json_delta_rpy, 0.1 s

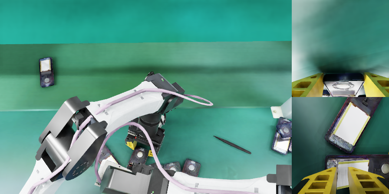R 128 46 38, 31 31 -90, 92 -34 20, 13. L 216 7 13, -38 16 -91, -40 -92 0, 45. Camera 13 0 763, 45 -1 -89, -2 -100 0

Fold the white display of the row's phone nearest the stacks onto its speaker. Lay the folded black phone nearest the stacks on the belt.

{"right": {"position": {"x": 5.2, "y": -2.0, "z": 2.6}, "rotation": {"roll": -0.7, "pitch": -2.1, "yaw": -0.1}, "grip": 0.09}, "left": {"position": {"x": -0.1, "y": -0.1, "z": 0.5}, "grip": 0.32}}
